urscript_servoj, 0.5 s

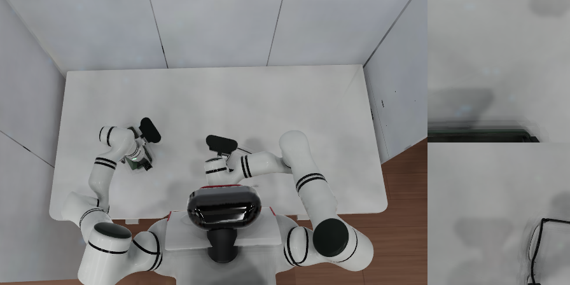R joints 76 117 -153 -80 -133 -82 295, 289 -13 55, 28 -7 -96, -25 -97 -1, 1. L joints -27 -104 96 71 141 85 -136, 338 258 19, 6 -10 -99, -86 -51 0, 3. Camera -46 14 1291, 34 0 -94, -3 -100 -1
servoj([1.3217, 2.0363, -2.6663, -1.3961, -2.3172, -1.4231, 5.1446]) # right
rq_move(249) # right
servoj([-0.4699, -1.8203, 1.6727, 1.2453, 2.4580, 1.4815, -2.3720]) # left
rq_move(243) # left

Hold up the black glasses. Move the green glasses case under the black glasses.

servoj([1.3352, 2.0102, -2.6402, -1.4426, -2.2962, -1.4584, 5.1430]) # right
rq_move(255) # right
servoj([-0.4731, -1.8066, 1.6642, 1.2921, 2.4471, 1.5259, -2.3905]) # left
rq_move(255) # left
